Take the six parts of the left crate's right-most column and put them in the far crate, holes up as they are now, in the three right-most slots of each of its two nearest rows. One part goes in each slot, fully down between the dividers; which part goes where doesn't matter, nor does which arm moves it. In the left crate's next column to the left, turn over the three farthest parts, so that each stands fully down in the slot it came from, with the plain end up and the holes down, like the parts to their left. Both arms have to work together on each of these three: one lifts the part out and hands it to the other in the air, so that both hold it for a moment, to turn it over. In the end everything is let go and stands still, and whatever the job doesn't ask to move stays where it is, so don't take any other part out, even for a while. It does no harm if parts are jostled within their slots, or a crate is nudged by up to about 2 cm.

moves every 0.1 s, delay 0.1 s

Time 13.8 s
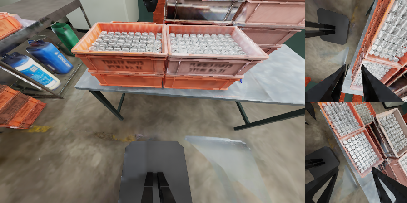C561 R569482329467583545555478581083e630475253 L498516317500600500480500598038e434448276

B518510492
B518510493
B518510493
B518510493
B518510493
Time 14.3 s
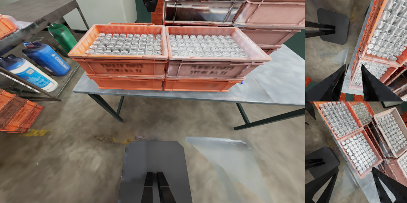C560 R571476329467583545555478581083e632469253 L501510317500600500480500598038e436443276

B518510492
B518510492
B519510492
B519510493
B519510493
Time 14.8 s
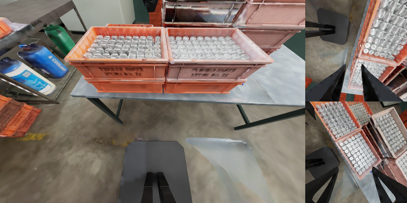C561 R564484326467583545554478581083e626477251 L494517313500600500479500598038e430450271

B518510493
B518510492
B518510492
B518510492
B518510492
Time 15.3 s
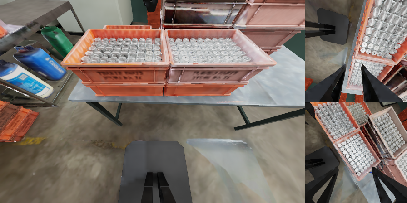C560 R569482331467583545555478581083e631475255 L499515318500600500480500598038e434448278

B518510493
B518510493
B518510493
B518510492
B518510492
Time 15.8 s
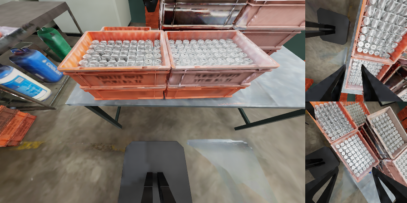C560 R570485331466583544553478582083e633479256 L500519317500600500478500598038e436452275

B518510492
B518510492
B518510493
B518510493
B518510493
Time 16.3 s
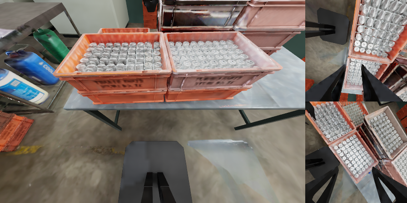C560 R569481331467583545555478581083e631474255 L499515318500600500480500598038e435448278

B518510493
B518510492
B518511492
B518511492
B518511492
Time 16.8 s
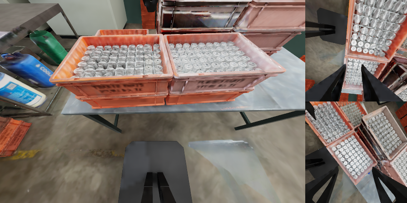C560 R569482329467583545555478580083e630475253 L499515317500600500480500598038e434448277

B518510493
B518510493
B518510493
B518510492
B518510492
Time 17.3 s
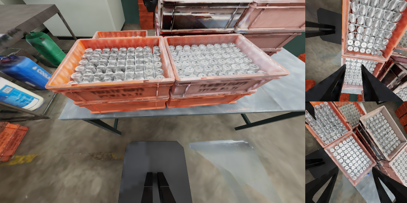C560 R565479329467583545554478581083e628472254 L495512316500600500479500598038e431445275

B518510492
B518510492
B518510493
B518510493
B518510493
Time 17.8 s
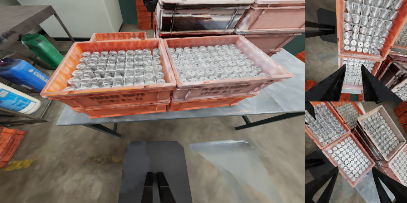C560 R566481331466583545554478581083e629474256 L496515318500600500479500598038e432447277

B518510493
B518510492
B518510492
B518510492
B518510492
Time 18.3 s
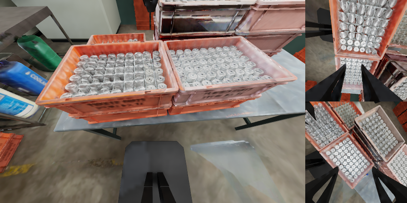C560 R568481329467583545554478581083e630475254 L498515317500600500479500598038e434448276

B518511493
B518511493
B518511493
B518510493
B518510492
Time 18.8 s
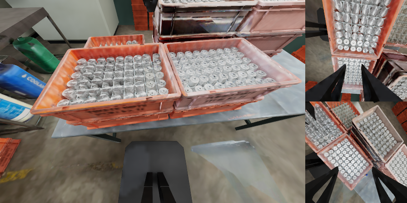C560 R567481335467583545555478580083e629475258 L497515322500600500481500598038e432448282

B518510492
B518510492
B518510492
B518510493
B518510493
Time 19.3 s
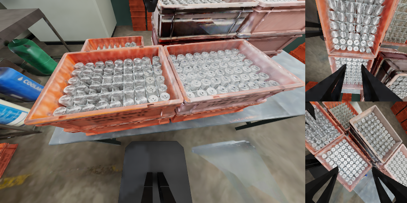C560 R568482331467583545555478580083e629475254 L498516318500600500480500598038e433448278

B518510493
B518510492
B518510492
B518510492
B518510492
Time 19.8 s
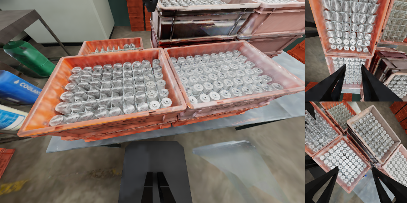C560 R570481330468583545556478580083e631475254 L500515318500600500481500598038e435448279

B518511493
B518511493
B513508495
B509506497
B505504498
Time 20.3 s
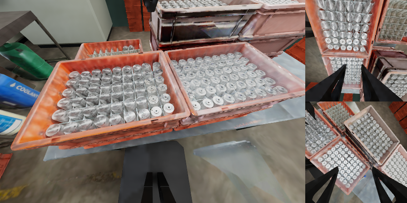C560 R568481330467583545555478581083e630474254 L498514318500600500480500598038e433447277

hold
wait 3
B504503500
B508504500
B512506499
B515507499
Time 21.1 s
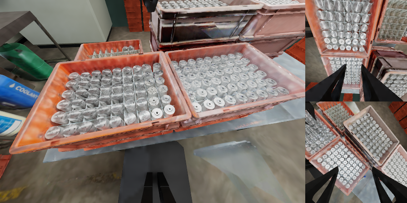C559 R567482331467583545554478581083e629475255 L497516318500600500479500598038e433448277

B512506500
B508504500
B505502500
hold
hold
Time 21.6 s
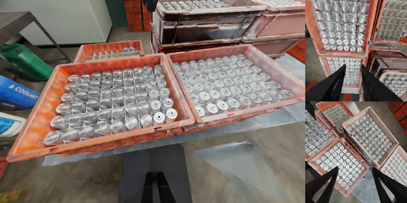C560 R569482332467583545554478581083e631475256 L499515319500600500479500598038e435448278

hold
L501513499
L503525498
L503538495
L502547491497502502500
L503544490497502502500e501519522
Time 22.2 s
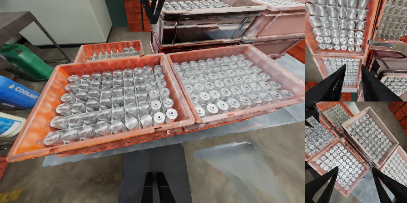C560 R569482332467583545554478581083e631475256 L500523320503600503478498597038e435450280

L502542490497502502500e499522524
L505542489496503500500
L504539490497502500500
L501537492
L500536492498502502500e497527522
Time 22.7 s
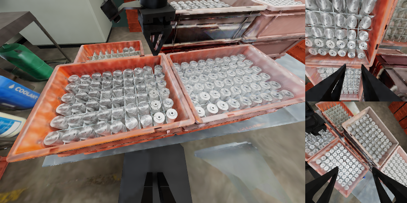C560 R569482332467583545554478581083e631475256 L502541319503600501478499597038e436459289

L499533493498502502500e494530522
L504527489496503499500
L500514494
L500511497e493514508
L499514496e492518510
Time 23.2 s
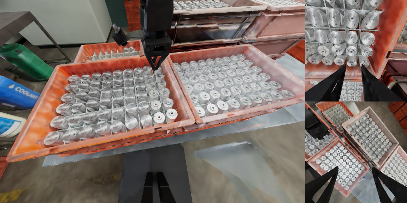C560 R569482332467583545554478581083e631475256 L502552318499600501479499598038e436467297

L501514493497500498500
L500509495
L500508496
L500510496
L499511495e495514507
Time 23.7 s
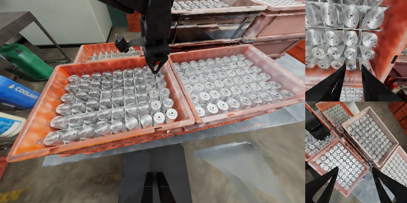C560 R569482332467583545554478581083e631475256 L502557318500600500479500598038e435472299

L499508496e494513506
L500505494
L500501496
L500500497
L500501497
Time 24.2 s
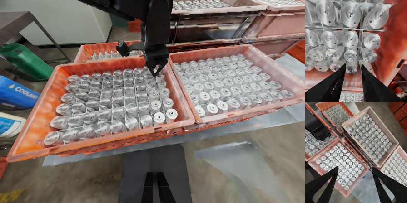C560 R569482332467583545554478581083e631475256 L502559318500600500479501598038e434475301

L500501497
L500501497
L500501498
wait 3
L501505499
L501509498
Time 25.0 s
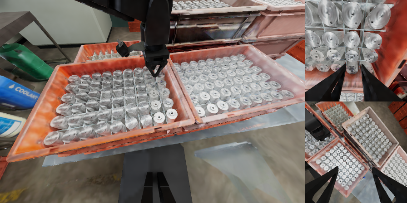C560 R569482332467583545554478581083e631475256 L502559317501600499479501598038e434475301

L501511498
L500511498
L502509500
L503509500e502510506
L506508501e505510506
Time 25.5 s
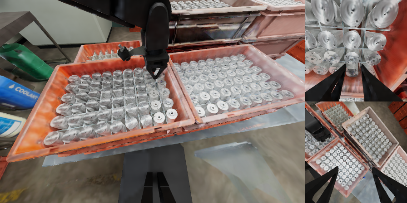C560 R569482332467583545554478581083e631475256 L502562317501600500479500598038e434477302

L509506500
L510500502
L511499503
L511500504
L511500504
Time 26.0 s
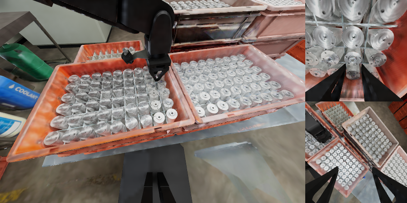C560 R569482332467583545554478581083e631475256 L505564317501600499480501598038e435480304

L509500503
L507500503
L506500502
L505500502
L505500502
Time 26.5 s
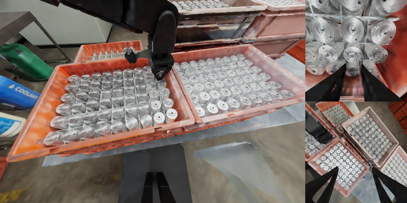C560 R569482332467583545554478581083e631475256 L507564317501600500480501598038e437480305

L504500502
L504500501
L504500501
L503500501
hold
hold
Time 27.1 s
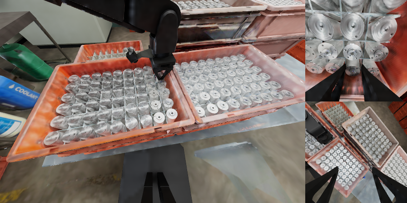C560 R569482332467583545554478581083e631475256 L508564317501600500480501598038e438480305

hold
L501501501500500500480
L501500501500500500480
L500500501500500500484
L500500500500500500485
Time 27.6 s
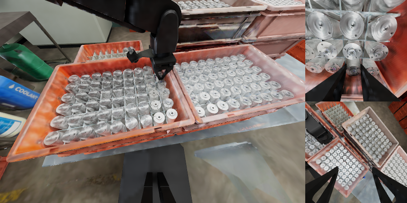C560 R569482332467583545554478581083e631475256 L508564318501600500480501598034e439480305

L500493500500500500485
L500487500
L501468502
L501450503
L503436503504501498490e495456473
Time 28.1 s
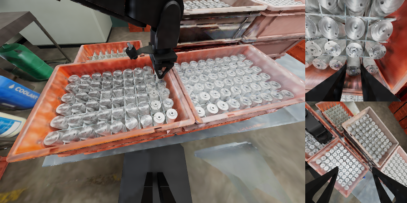C560 R569484332467583545554478581083e631477257 L508561318499600496479503598034e439479304

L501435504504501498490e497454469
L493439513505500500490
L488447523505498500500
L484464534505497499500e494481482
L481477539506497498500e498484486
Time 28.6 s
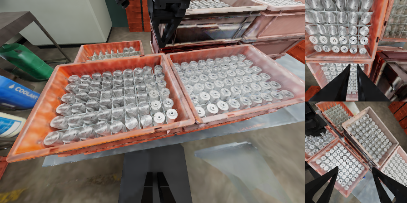C560 R569484332467583545554478581083e631477257 L507535321499600499483501599017e437465294

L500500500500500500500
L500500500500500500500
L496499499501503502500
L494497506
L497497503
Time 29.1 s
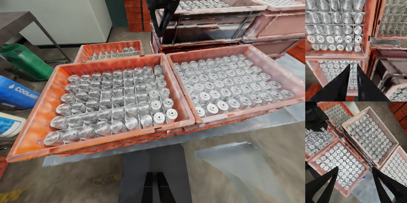C560 R569484332467583545554478581083e631477257 L506532325501600500483500599017e438461292

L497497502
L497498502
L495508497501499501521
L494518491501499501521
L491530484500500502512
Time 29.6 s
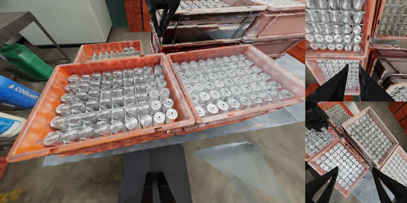C560 R569484332467583545554478581083e631477257 L506533326502600502481499598030e438462292

L489536479
L490534481498500502500
L492535484497500502500
L493533489
L494530490e494520514
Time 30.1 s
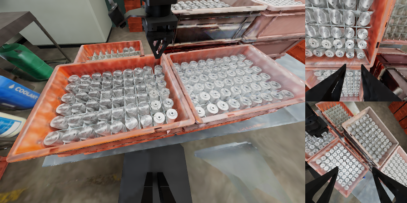C560 R569484332467583545554478581083e631477257 L504545321501600503480497598037e437464293

L495526491e493521514
L497520490497500499500
L499513493
L499510495
L498512495
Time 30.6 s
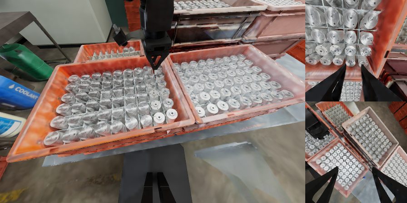C560 R569484332467583545554478581083e631477257 L502554319500600503479497598037e436470298

L498513495e494516509
L498513495e494517509
L500513493497501499500
L499509495
L499506496
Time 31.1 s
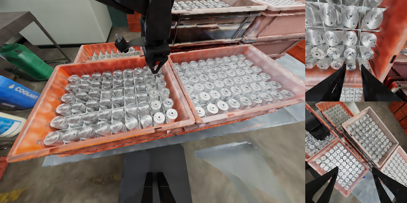C560 R569484332467583545554478581083e631477257 L502558319499600502479498598037e435474300

L499506495
L499505495
L499505495
L499505495
L499505496
L499504497
L499502499
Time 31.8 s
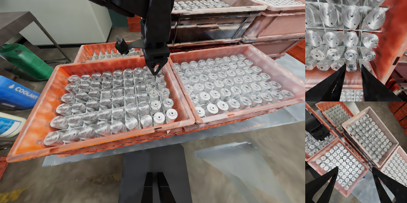C560 R569484332467583545554478581083e631477257 L502559318499600501479499598037e435474301

hold
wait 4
L500503497
L501506495
L501506496
L501505498
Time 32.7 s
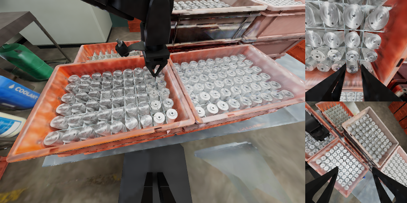C560 R569484332467583545554478581083e631477257 L502560317500600501479499598037e435475301

L501506499e498510505
L501507499e498512506
L502509497
L501506500
L503505501
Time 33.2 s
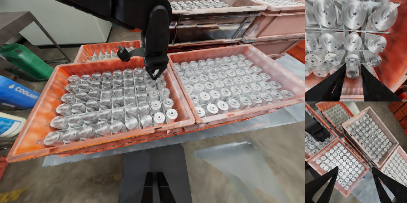C560 R569484332467583545554478581083e631477257 L502564317499600501479499598037e434479303

L504506500
L508504502
L510502503
L511502503e509506505
L511501504e509506505
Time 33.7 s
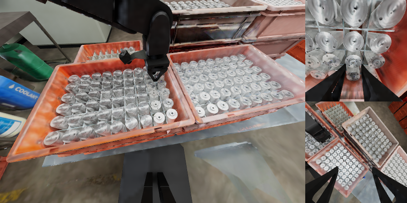C560 R569484332467583545554478581083e631477257 L503566317499600501479499598037e435480304

L512499504
L513498504
L512497504
L509498503
L507498503
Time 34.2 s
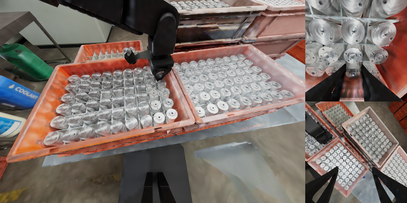C560 R569484332467583545554478581083e631477257 L507566318500600501480499598037e438482305

L506499502
L505499502
L505499502
L505498502
L505498502
L504499501
L502499501
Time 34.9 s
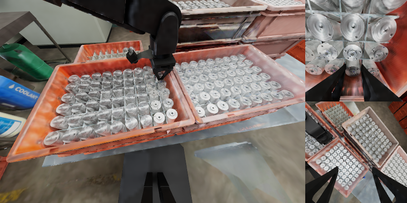C560 R569484332467583545554478581083e631477257 L508566318500600501480499598037e439482306

hold
hold
hold
L500500500500500500480
L501500500500500500480
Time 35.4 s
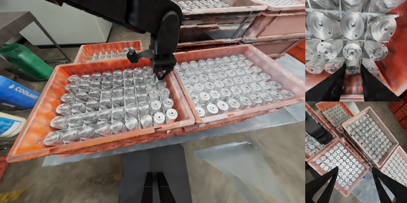C560 R569484332467583545554478581083e631477257 L508566318500600501479499598035e439482306

L500500500500500500484
L500500500500500500485
L500500500500500500485
hold
L500497500
L500493500
L500488501
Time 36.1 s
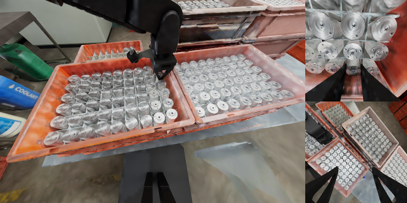C560 R569484332467583545554478581083e631477257 L508566318499600501479499598034e439481306

L501484502
L501486502
L501490502
L499494502
L499494502
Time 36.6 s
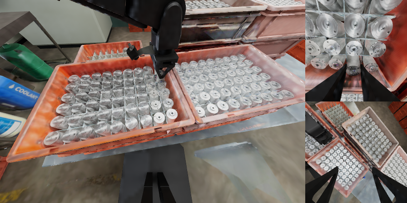C560 R569484332467583545554478581083e631477257 L509563318499600500479500598034e439480305

L499494502
L499496501
L500498500
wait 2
L500485500
L500472500
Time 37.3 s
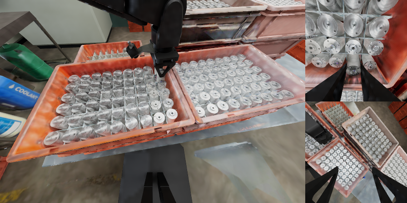C560 R569484332467583545554478581083e631477257 L509561318499600500479499598034e439478304

L501453503
L500445504e497463474
L497443511502499498490e498460471
L491446519505499501490
L484469533504496501490
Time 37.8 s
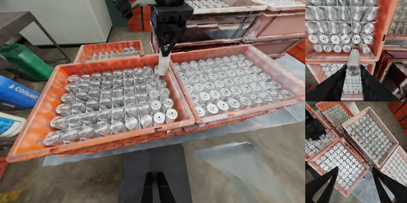C560 R569484332467583545554478581083e631477257 L509537317500600501483499599034e437465295

L481486538503496499490
L478493541503496499490e499495495
L485500527501496500490e506491494
L482501529502495503490
L484500531502499501490
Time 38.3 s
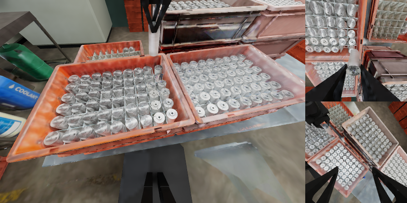C560 R569484332467583545554478581083e631477257 L501530331499600505481495598034e436461291

L480503539503497500490
L485508528500496500490
L482510527499496500490e500509507
L479508533501498501490e501509508
L475507540502496501490
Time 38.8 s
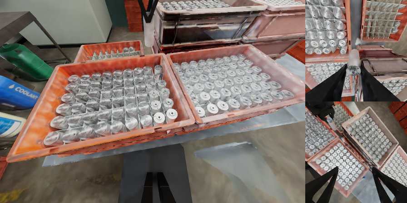C560 R569484332467583545554478581083e631477257 L496528342499600510483490598034e436463292

L483508528501496500490
L482510528500496500490
L479511532501498501490
L475512540502496501490
L482511527500496501490
